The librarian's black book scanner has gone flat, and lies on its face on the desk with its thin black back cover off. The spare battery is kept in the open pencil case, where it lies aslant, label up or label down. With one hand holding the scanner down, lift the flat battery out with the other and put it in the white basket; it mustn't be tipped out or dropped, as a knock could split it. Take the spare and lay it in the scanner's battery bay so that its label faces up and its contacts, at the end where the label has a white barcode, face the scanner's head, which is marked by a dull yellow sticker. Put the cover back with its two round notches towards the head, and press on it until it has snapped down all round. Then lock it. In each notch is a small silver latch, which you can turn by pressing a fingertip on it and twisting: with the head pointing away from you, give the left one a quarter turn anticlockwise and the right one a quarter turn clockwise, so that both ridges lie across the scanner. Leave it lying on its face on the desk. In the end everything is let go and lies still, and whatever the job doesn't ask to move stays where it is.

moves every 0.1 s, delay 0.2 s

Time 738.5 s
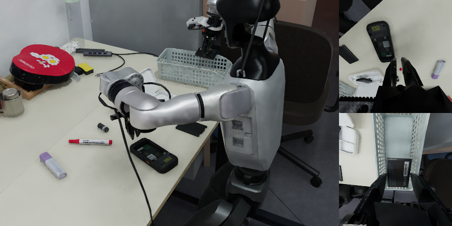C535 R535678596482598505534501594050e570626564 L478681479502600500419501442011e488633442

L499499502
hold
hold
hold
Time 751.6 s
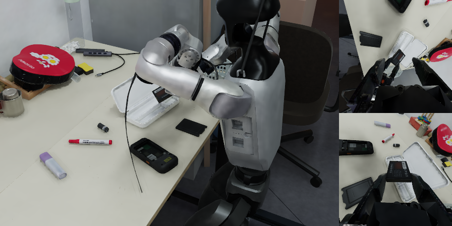C535 R501681539423557471449473582050e577627563 L504666517472588538408465514061e491618466

R506492497505479500490 L503500515505515499500
R506492498505479500490 L503501516505515500500
R505492499505481500490 L501500515505513500500
R504494499503487500490 L498499512505509501500e499508501
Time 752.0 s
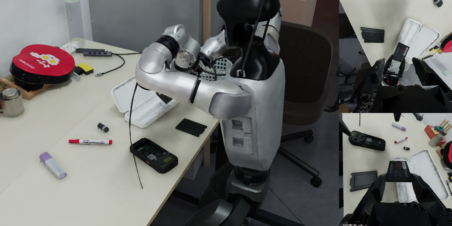C535 R504679537434560455429469563050e577625562 L507667522484587546411467531061e490624468

R502495499502491501490 L496500509504506501500e499501497
R501495499501492501490 L498502509503505501500
R501495499502492501490 L500505509502505500500
R501495499502492501490 L499505509503505500500
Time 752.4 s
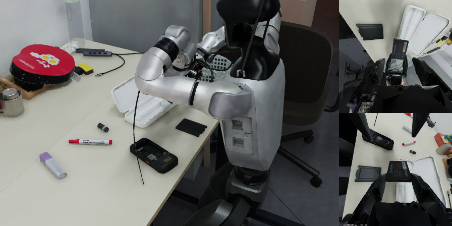C535 R506678537441562448420467551050e577625562 L507667525489585551414466539061e489628469

R501495499501493501490 L498504508503505501500e499498495
R499495500500495501490 L498502507503504501500e499491494
R498496501 L499502504
R497496501 L499503502
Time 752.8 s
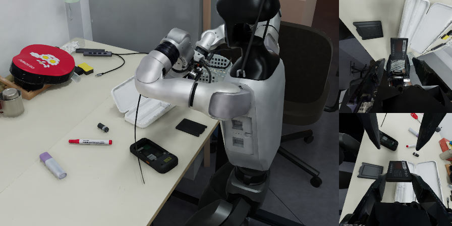C535 R507677536447564445416466542050e577625563 L507668528492584554417465543061e489629469

R498497501 L498501501
R498497500 L497500501
R497497500 L497500501
R498497501 L498500501
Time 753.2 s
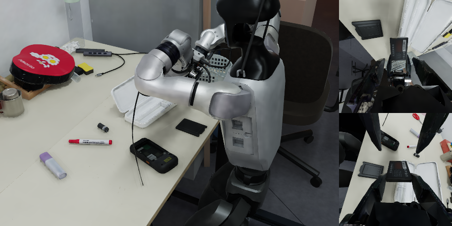C535 R507677536447564444415466541050e576625563 L508669528494584554417465544061e489627468

R498498501
R499498500
hold
hold
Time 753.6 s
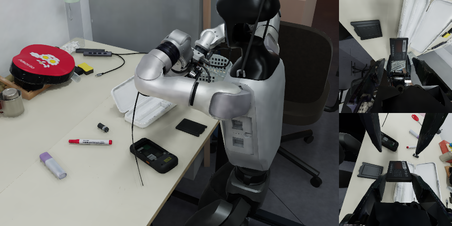C535 R506676536446563444416465541050e576625563 L507669528493583555417465544061e489627468

hold
L498507505499499499500
L498513509498499498500
L497513509
